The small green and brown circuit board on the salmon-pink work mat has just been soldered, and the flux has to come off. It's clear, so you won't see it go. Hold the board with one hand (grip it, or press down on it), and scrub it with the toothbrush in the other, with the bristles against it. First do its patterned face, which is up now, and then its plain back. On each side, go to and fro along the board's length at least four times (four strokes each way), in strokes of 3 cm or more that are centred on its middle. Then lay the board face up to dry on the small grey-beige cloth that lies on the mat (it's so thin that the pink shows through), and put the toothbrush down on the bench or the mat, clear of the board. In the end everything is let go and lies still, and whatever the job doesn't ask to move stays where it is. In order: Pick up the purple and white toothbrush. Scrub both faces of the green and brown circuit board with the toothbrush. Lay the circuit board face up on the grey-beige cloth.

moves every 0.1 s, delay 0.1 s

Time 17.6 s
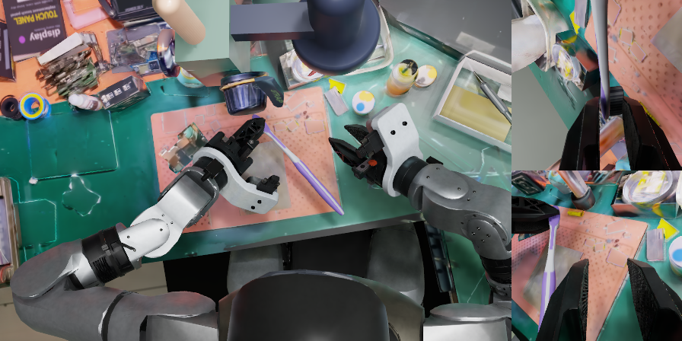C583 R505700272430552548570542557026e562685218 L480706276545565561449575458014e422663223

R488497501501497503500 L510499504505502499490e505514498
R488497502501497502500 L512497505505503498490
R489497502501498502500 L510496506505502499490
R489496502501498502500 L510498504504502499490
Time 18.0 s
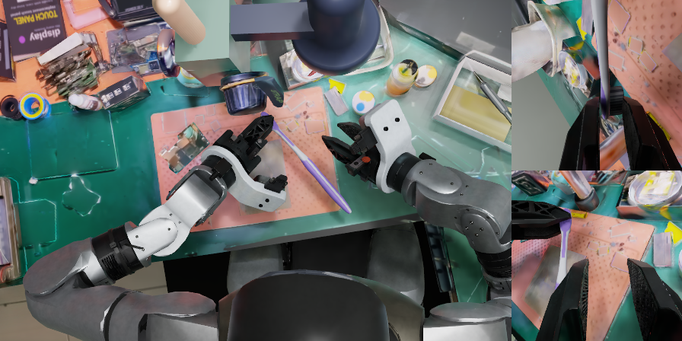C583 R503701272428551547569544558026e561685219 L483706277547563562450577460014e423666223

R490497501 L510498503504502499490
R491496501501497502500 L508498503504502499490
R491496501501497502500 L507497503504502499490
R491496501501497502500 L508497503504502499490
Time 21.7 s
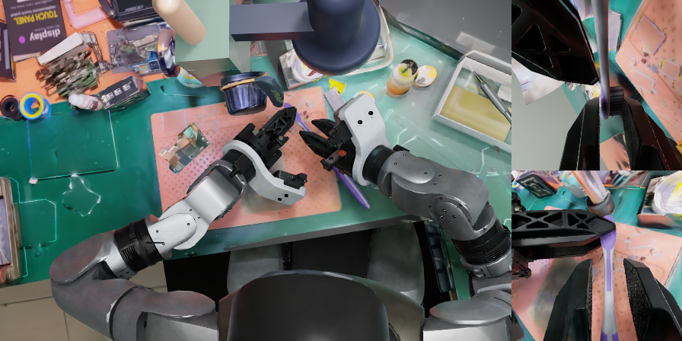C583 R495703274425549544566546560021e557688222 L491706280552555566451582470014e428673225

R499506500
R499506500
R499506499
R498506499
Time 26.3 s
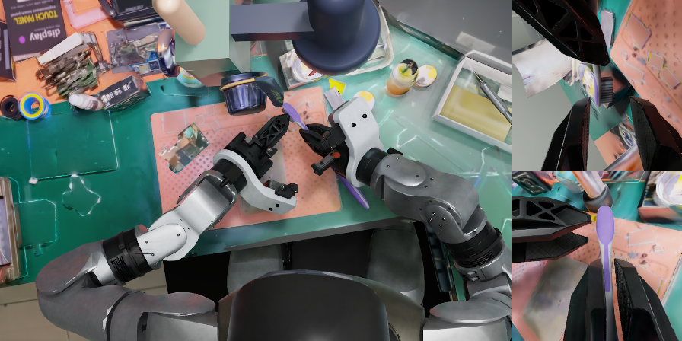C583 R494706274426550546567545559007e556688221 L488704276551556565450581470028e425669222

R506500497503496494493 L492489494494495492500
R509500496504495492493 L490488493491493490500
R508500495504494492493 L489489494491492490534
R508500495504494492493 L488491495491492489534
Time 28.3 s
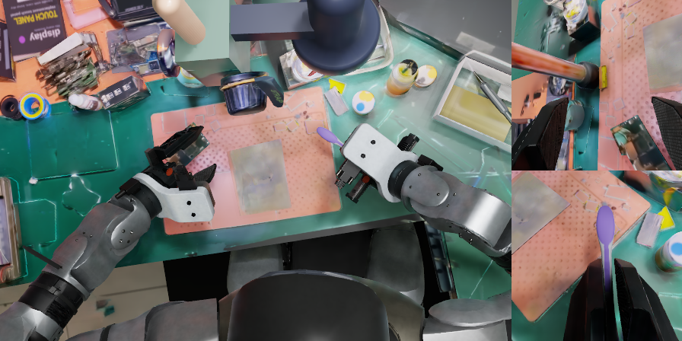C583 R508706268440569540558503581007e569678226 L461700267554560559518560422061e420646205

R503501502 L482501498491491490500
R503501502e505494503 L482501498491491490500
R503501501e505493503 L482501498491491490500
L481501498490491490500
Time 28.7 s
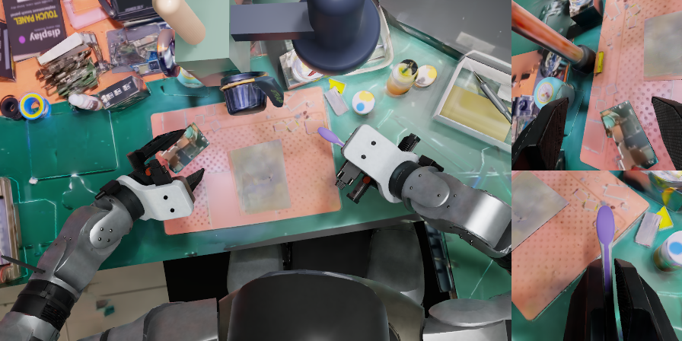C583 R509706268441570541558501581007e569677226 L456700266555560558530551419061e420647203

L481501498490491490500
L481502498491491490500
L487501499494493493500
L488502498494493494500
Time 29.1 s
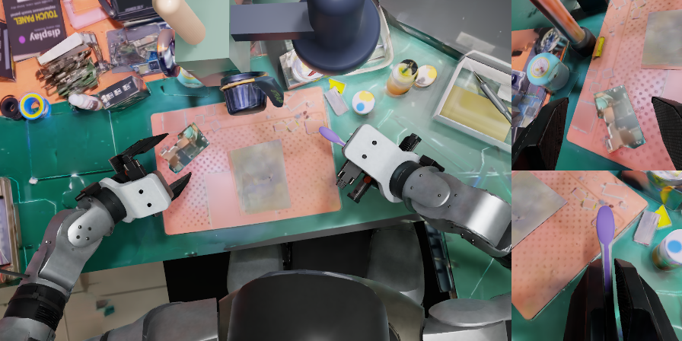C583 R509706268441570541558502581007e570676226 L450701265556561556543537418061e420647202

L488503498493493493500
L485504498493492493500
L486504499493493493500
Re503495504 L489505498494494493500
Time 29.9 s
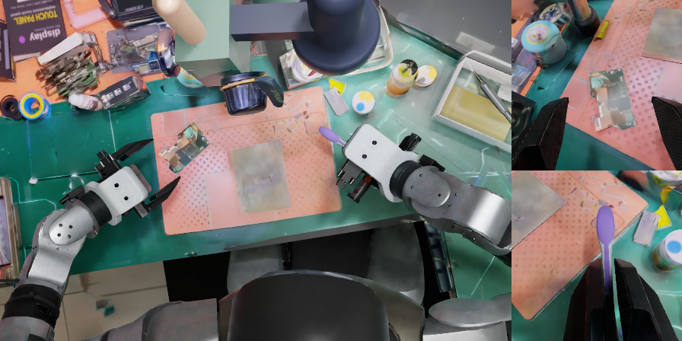C583 R509706268441570541558502581007e571675227 L445704264558560555556520419061e420650202

L492507498495495496500
L493505498496496497500
L494505499496496497500
L496505499496496497500
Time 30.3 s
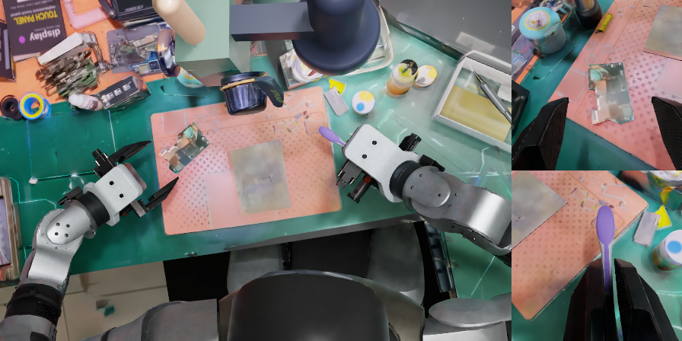C583 R509706268441570541558502581007e571675227 L444706263559560555559514421061e420651202

L496505500497496497500
L496505500496496497500
Re502495504 L496506500496496498500
Re503495504 L496506500496496498500
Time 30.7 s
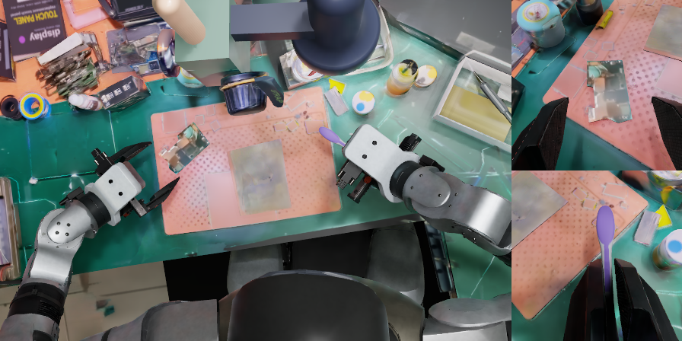C583 R509707268441570541558502581007e571674227 L444708263559560554562509422061e420653202

L497505499497497498500
L496505499497496497500
L496505499497496497500
L496505500496496497500
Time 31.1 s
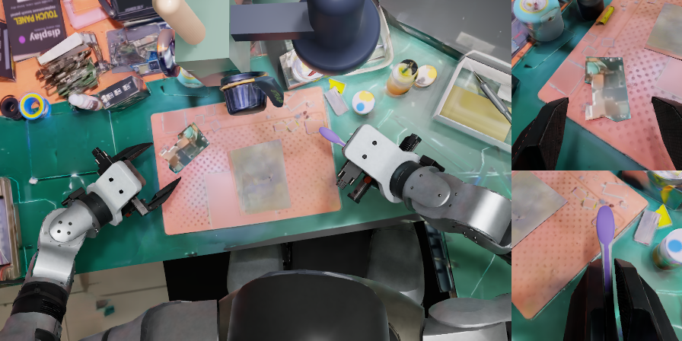C583 R509707268441570541558502581007e572674227 L444709263559559555565506424061e421654202

L496505500496497497500
L496504500497497498500
L496503499498498499500
L497502499
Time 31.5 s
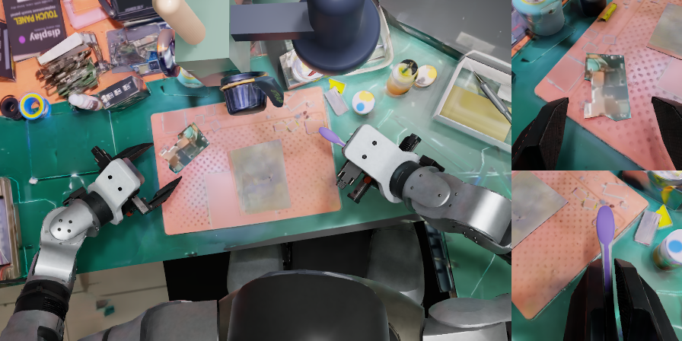C583 R509706268441570541558502581007e572674227 L444711263560559554566502425061e421655203

L497501500
L497500500
L497500500
L497500500
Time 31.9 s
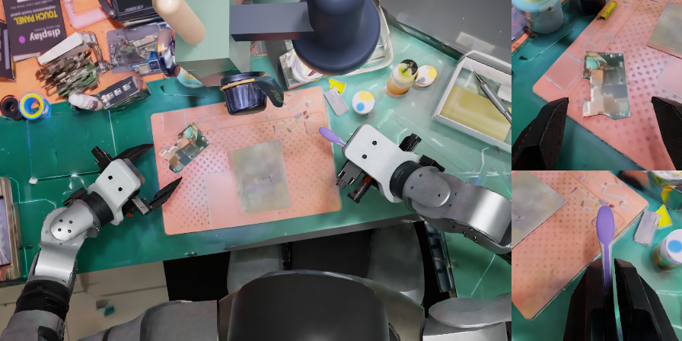C583 R509706268441570541558502581007e572673227 L444711263560559554566502425061e421655202

L498500501
hold
hold
hold
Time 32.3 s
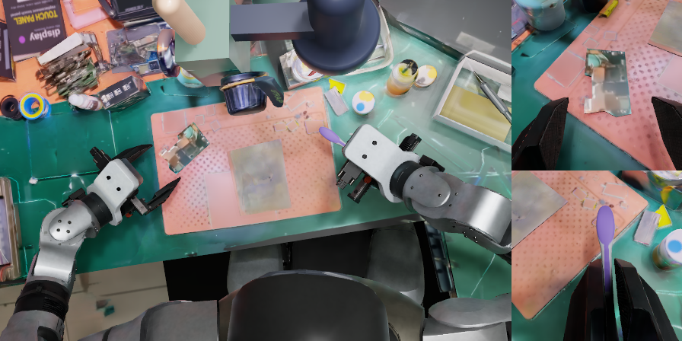C583 R509706268441570541558502581007e572673227 L443711263559560554567501426061e421655203

L500501501500500500490
L500503501500500500490
L500504500500500500493
L501506498
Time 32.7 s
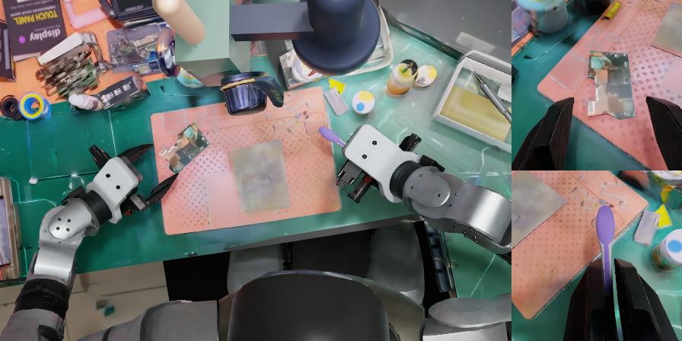C583 R509706268441570541558502581007e572673227 L443711264559559555567502426053e421656203

L501507498
L501507498
L501507498
L501507497
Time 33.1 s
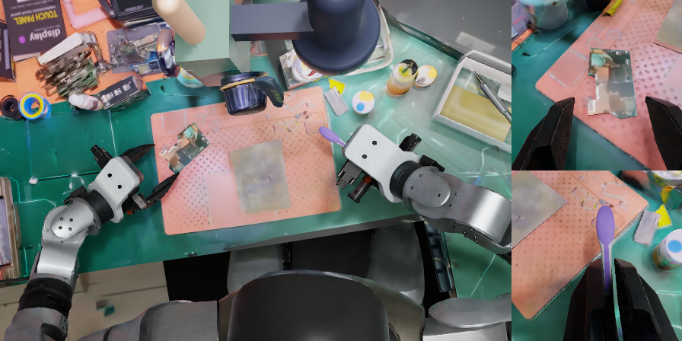C583 R509706268441570541558502581007e572673227 L443713264559559555567502426052e421657203

L502506498
L502507498
L502506498
L501506498
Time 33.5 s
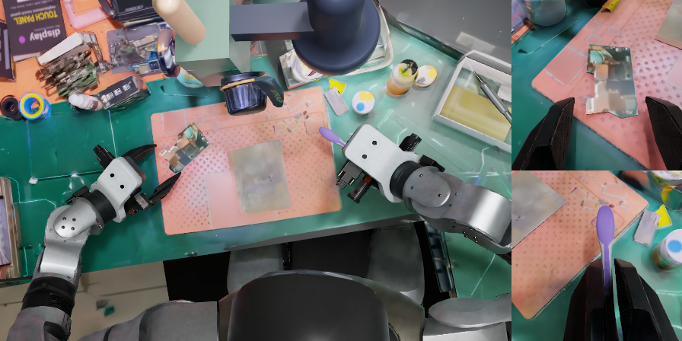C583 R509706268441570541558502581007e572673227 L443714264559559555567502426052e421659203

L501505498
L501505498
L501506498
L502505498
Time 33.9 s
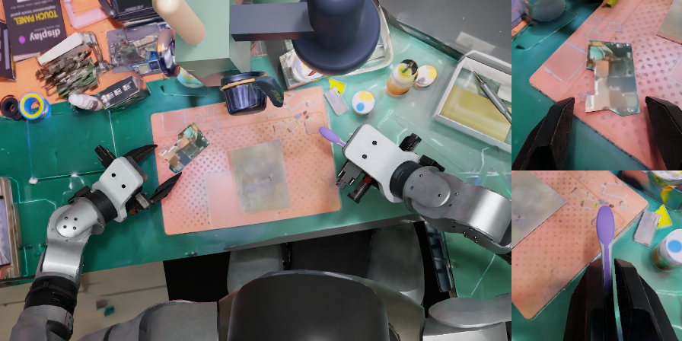C583 R509706268441570541558502581007e572673227 L443715264559559555567501426052e422660203

L502505498
L502505498
L502506498
L501506498
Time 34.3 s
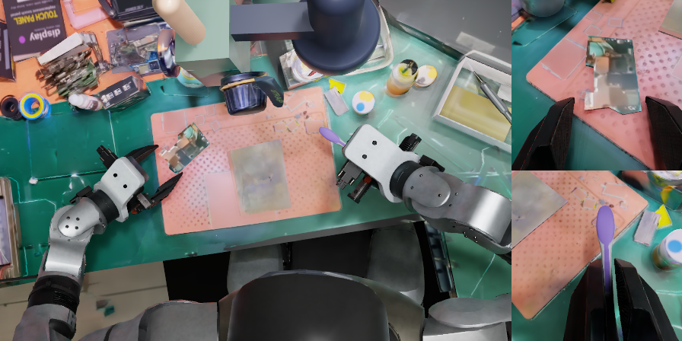C583 R509706268441570541558502581007e572673227 L443717264559559555567501426052e422662203

L502506498
L502505498
L502505498
L501506497
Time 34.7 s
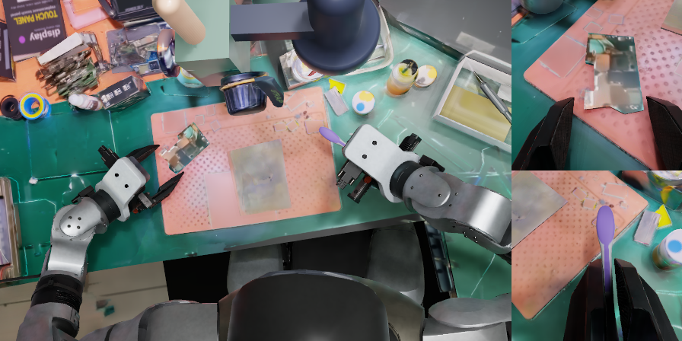C583 R509706268441570541558502581007e572673227 L443718264559559555567502426052e422663203

L501508497
L500500500500500500500
hold
hold
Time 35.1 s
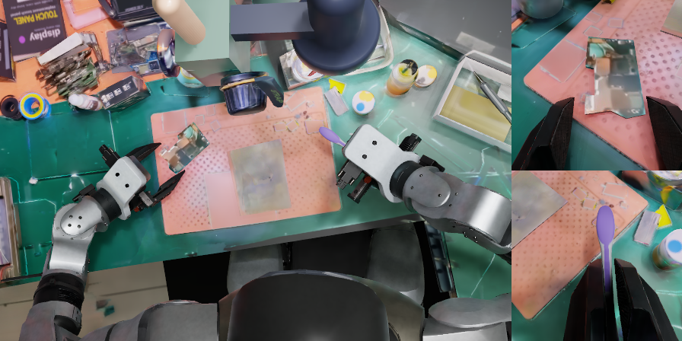C583 R509706268441570541558502581007e572673227 L444718265560558556567502425052e423664204

hold
hold
hold
L502501498499501500488
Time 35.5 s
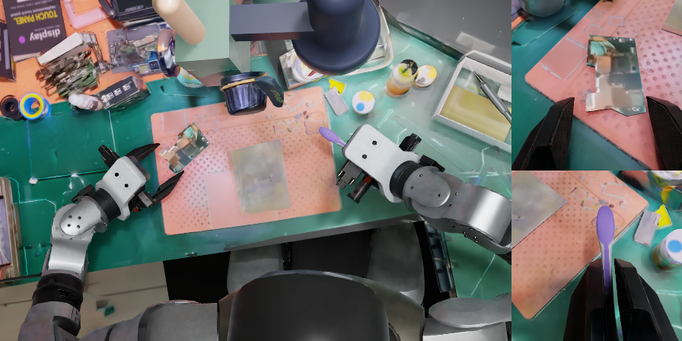C583 R509706268441570541558502581007e572673227 L443718265559558556567502426052e423663204

L502502496498501500489
L501502496498500501493
L501502497499500501493
L501501498499500500494
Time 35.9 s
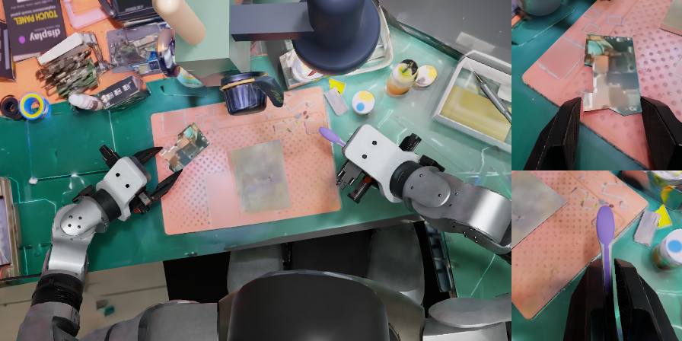C583 R509706268441570541558502581007e572673227 L444718264559559555567502426040e422663204

hold
hold
hold
hold
L501501499500501500464
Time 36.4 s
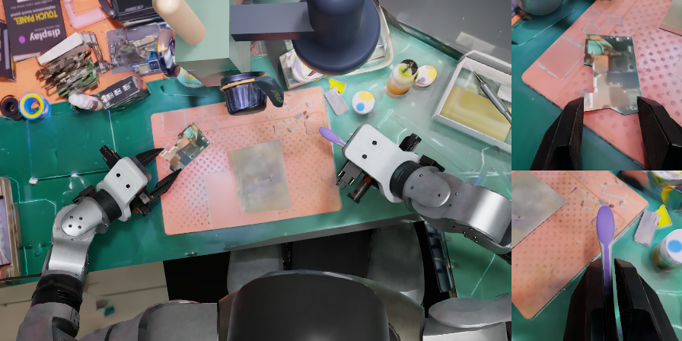C583 R509706268441570541558502581007e572673227 L444718264559559555567502426037e422663203

L501501499500501500464
L501501499500500500466
L500501499500500500466
L500501500500500500466
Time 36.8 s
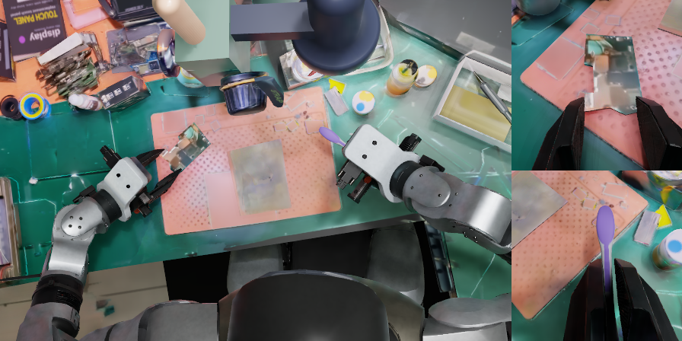C583 R509706268441570541558502581007e572673227 L444718264559559555567502426035e422663203

hold
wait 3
L504497499
L509493499
L513489501
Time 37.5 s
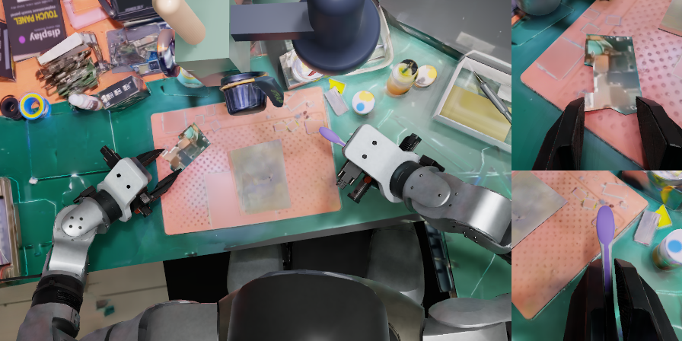C583 R509706268441570541558502581007e572673227 L444718264559559555567502426035e422662203

L515486502501500499490
L515483505
L515481507503498499490
L512484508503499499490
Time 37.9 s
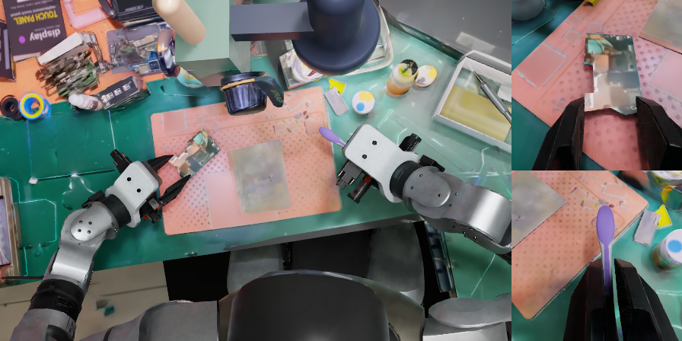C583 R509706268441570541558502581007e572673227 L448716262559562553567500426035e421658202

L514487508503499499490
L516491507504499499490
L519492505503499499490
Re502495504 L520493504
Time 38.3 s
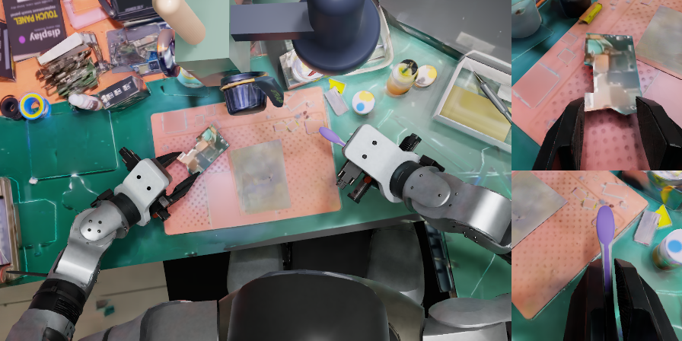C583 R509706268441570541558502581007e572673227 L453713263558561554568501427035e421656202

Re502495504 L520495503502499499490
L520495503
L520495503
L518495503
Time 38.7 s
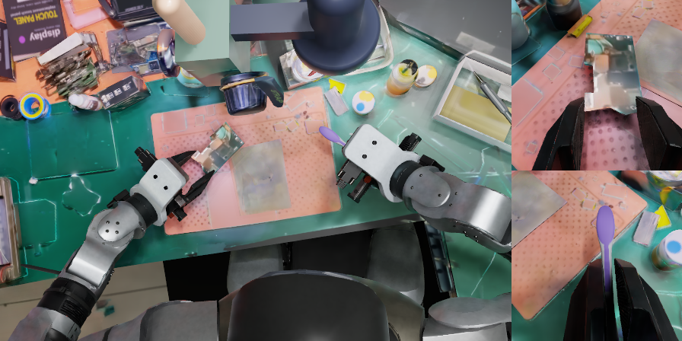C583 R509706268441570541558501581007e573672228 L458713263557561556570501428035e421657203

L518495503502500499490
L519495502
L521495502502499499490
L521496502
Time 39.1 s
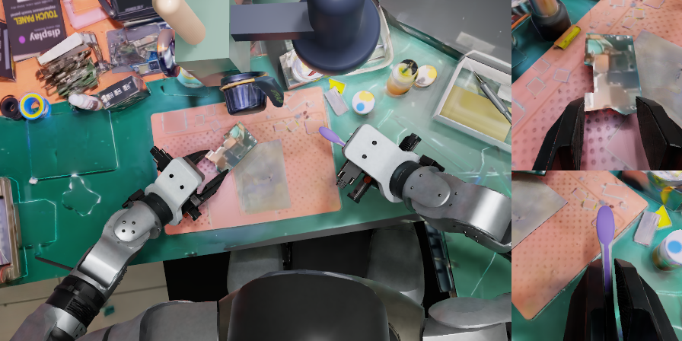C583 R509706268441570541558502581007e573672228 L464713264556561556570501429035e421658203

L521496502
L521496501501500499490
L521496500e504513499
L518496500501499499490e504512499
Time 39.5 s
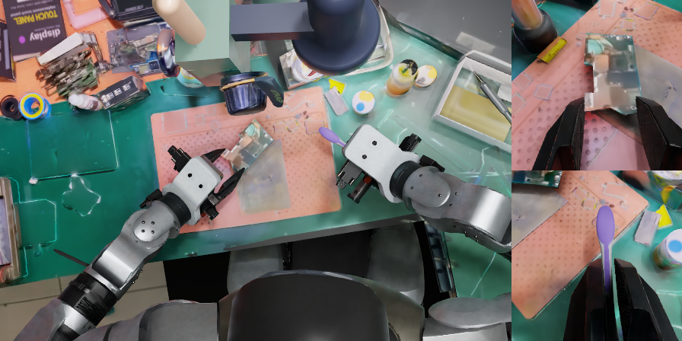C583 R509706268441570541558502581007e573672228 L471713264555561557571500430035e422662204

R500501501e501496504 L518495501
R500502501e501496503 L518495502
R499503501 L521495501
R498503500500499500493 L521496500502500499490
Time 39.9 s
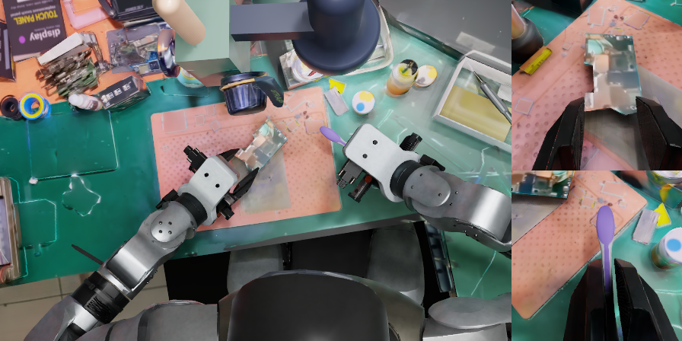C583 R509707268441570540558502581007e573671228 L476713264554561558572500431035e424666205

R499502501 L522496500
R499502502 L522496500502500499490
R499502502 L521496499
R499502502 L518495499502500499490
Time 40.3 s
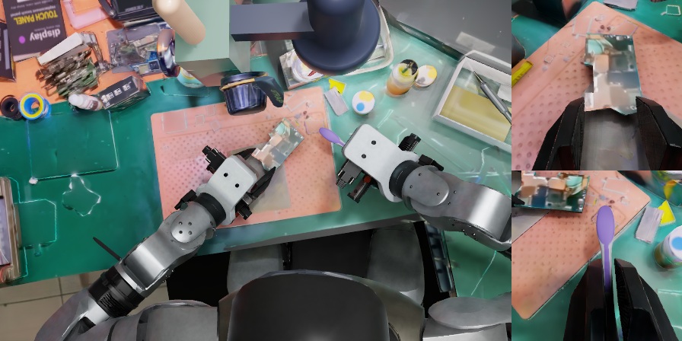C583 R509708268441571540558502581007e573671228 L481714265554561558573501432035e425671206

R499502501 L517497499
R499502501 L517498500
R499502500 L518499501
R499502500500499500493 L516499501502500499490
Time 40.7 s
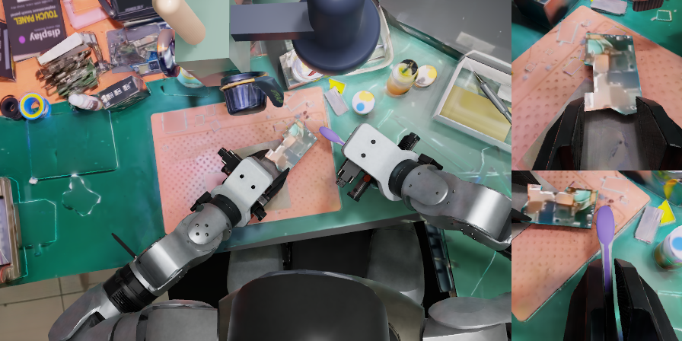C583 R509709268441570540558502581007e573672228 L486715264553561559574501432035e428675207

R499502500 L514499500
R499502501 L513499500
R499501502 L512498501
L511497501
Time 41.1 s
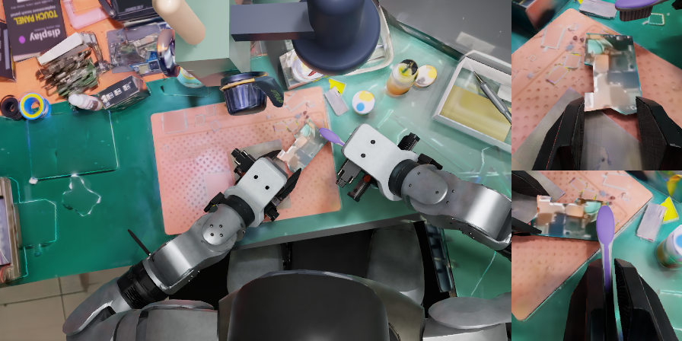C583 R509710268441571539557502582007e573672228 L490716264553561559574501433035e431678209

R499500501 L510497501
R499500501 L510497501
R499500501 L510497502
R499501501 L509497502
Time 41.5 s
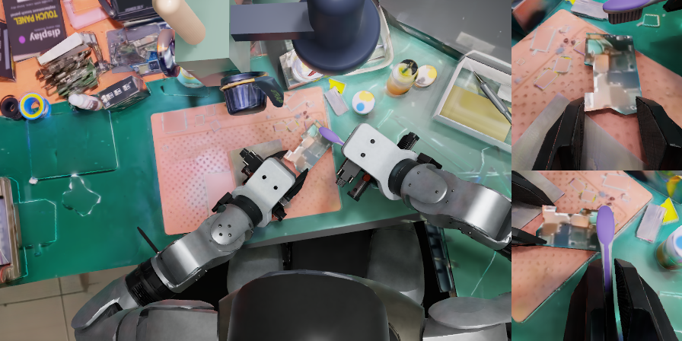C583 R509710268441570540557502582007e573672228 L492717264553561559574501433035e432680209

R499501500 L507495501
R500502500e502496502 L505495501
R500503501500499500493e502496502 L504495501
R500504501 L504496501
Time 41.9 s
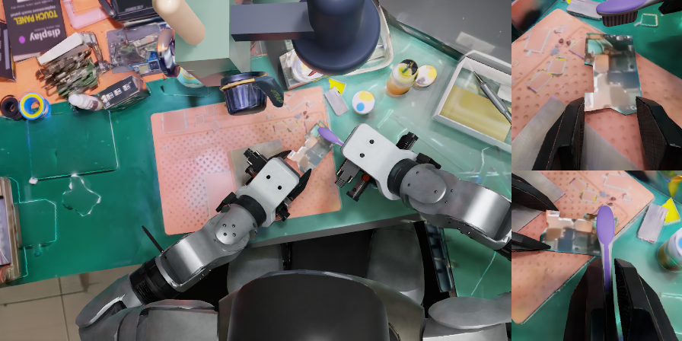C583 R509711268441570540557502582007e573672228 L493718264553562559574501433035e433681210

R500505501 L504497501
R499504501 L504498501
R500503500 L504498501
R500504500 L504498500
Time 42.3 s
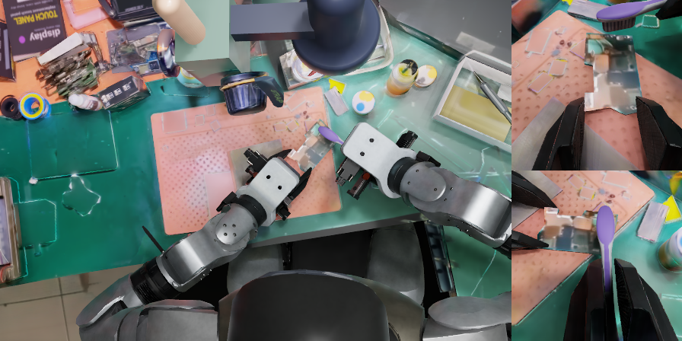C583 R509712269441570539557502582007e573671229 L493718265553561560574502433035e433681210

R500504500500499500493 L504499500e498499505
R500505501 L503499499e498499505
R500505500 L503500499
R500505500 L503500499
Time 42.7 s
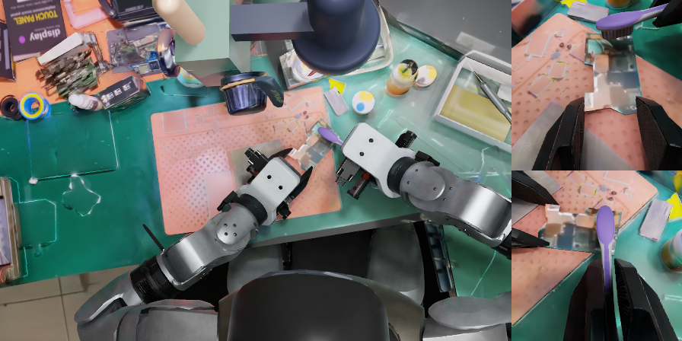C583 R509713269440570539556502583007e573672228 L494718265553560560574503432035e433681211

R500503500 L503500499
L502500499
L502500499
L502500499
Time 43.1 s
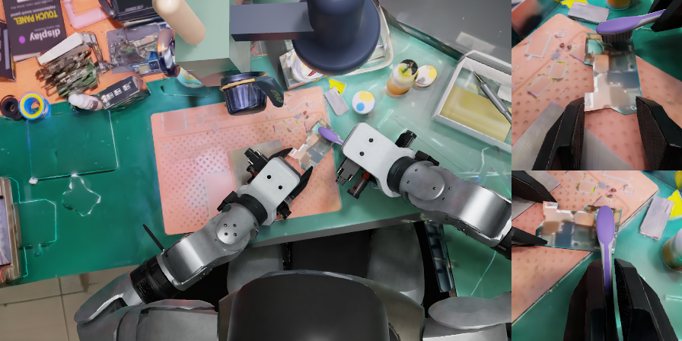C583 R509714269440570539556502583007e573672228 L494718265553559560574502433035e433681211

L502500499
L502500499
L502500499
L502500499
L502500499
R501501501 L502500499
R502502503 L502500499
R502502503 L502500498
R501502502 L502500499
R500501501 L502500499
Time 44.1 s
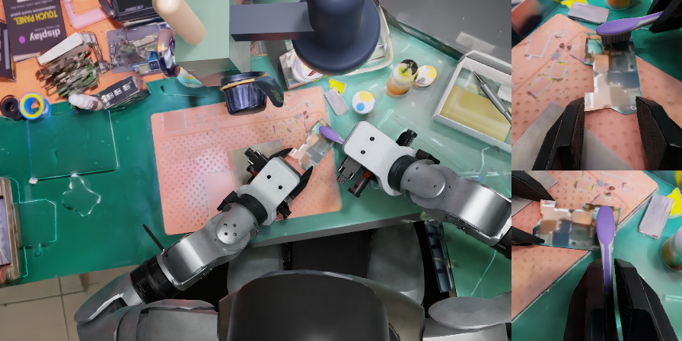C583 R509715269440570538556502583007e572672228 L494718265553559560574502433035e433681211

R500502501 L502500499
L502500498
R500502501 L502500498
R500502500 L502500499
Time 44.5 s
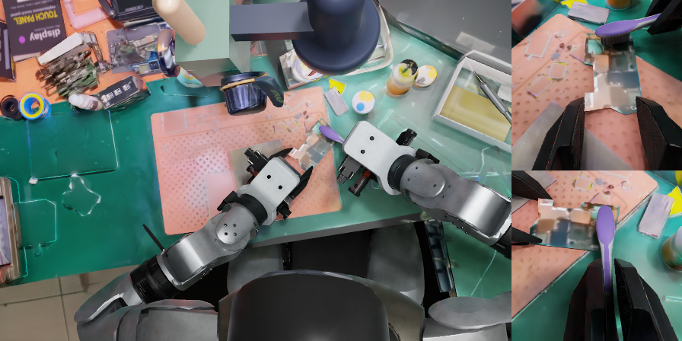C583 R509716269440570539556502583007e572672228 L494718265553559560574502433035e433681211

R500502500 L502500499
R501502500 L502500499
R501503499 L502500498
R500500500 L502500498
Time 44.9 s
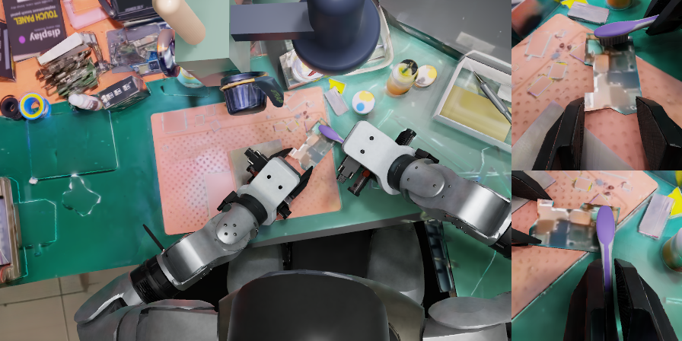C583 R509716270440570539556502583007e572672228 L494718265553559560574502433035e433681211

L502500498
L502500499
L502500498
L502500498
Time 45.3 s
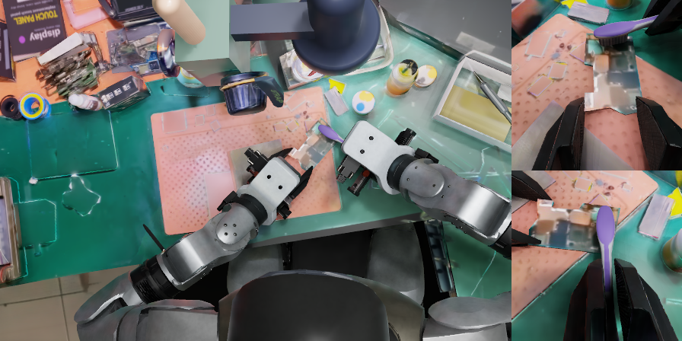C583 R509716270440570539556501583007e572673228 L494718265553559560574502433035e433681211

R498500496 L502500498
R495500493 L502500498
R493501491 L502500499
R493501490 L502500498
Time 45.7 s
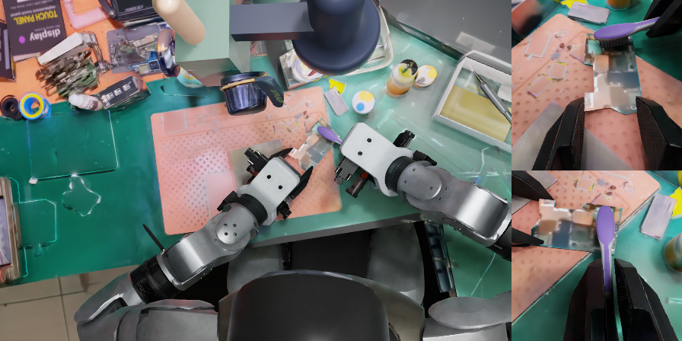C583 R508716269441570539556501583007e572673228 L494718265553559560574502433035e433681211

R494501490 L502500498
R494501490 L502500498
R494501491 L502500498
R494501492 L502500498
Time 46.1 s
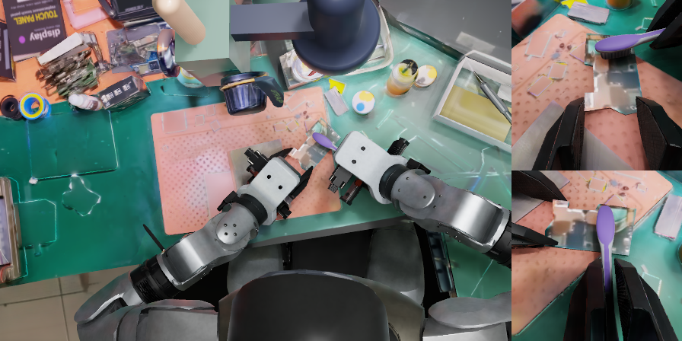C583 R506716267441570540556500583007e571674227 L494718265553559560574502433035e433681211

R495501493 L502500498
R495501492 L502500498
R495501492 L502500498
R495501492 L502500498
